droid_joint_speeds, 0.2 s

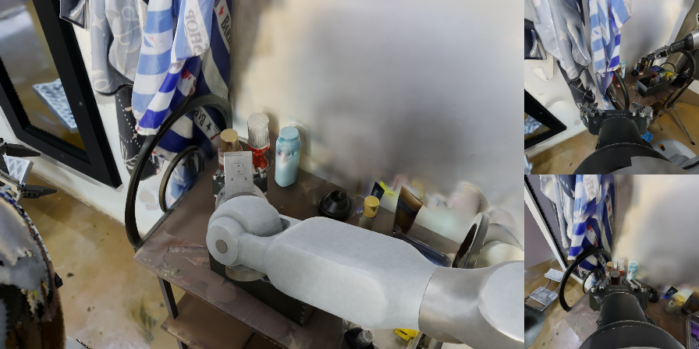R joints -144 -73 102 113 119 -3 49, 507 171 245, 67 54 -51, 63 -78 0, 28. L joints 143 -53 -114 -122 -52 34 52, 300 458 233, 75 -31 -59, -39 -92 -3, 102. Camera 17 -229 947, 54 38 -75, 58 -82 0

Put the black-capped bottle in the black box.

[0.25, 0.10, 0.27, 0.61, 0.39, 0.12, 0.61, 0.87, 0.00, 0.00, 0.00, 0.00, 0.00, 0.00, 0.00, 0.00]
